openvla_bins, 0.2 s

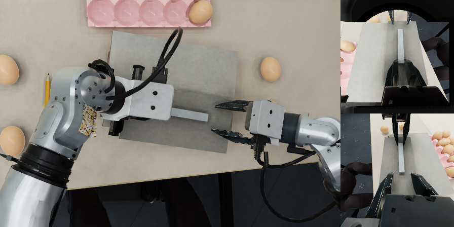R 85 9 641, -91 -12 41, 18 -98 10, 37. L -28 -9 621, 53 14 84, -15 99 -7, 14. Camera 699, 30 0 -95

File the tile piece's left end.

128 128 127 127 128 126 118 129 127 131 127 127 128 0
